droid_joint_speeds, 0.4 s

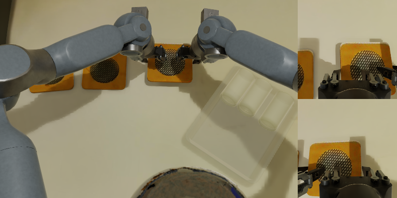R joints 27 69 -84 67 149 -30 38, 635 -47 60, 26 19 -95, 4 -98 -19, 51. L joints -27 -66 82 -69 -150 30 -40, 629 54 61, 26 -19 -95, -3 -98 19, 52. Camera 21 34 1128, 40 3 -91, 6 -100 0

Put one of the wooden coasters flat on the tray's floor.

[0.08, -0.49, 0.19, 0.72, 0.15, 0.31, 0.48, 0.51, -0.08, 0.03, -0.17, -0.37, -0.04, 0.04, -0.25, 0.51]
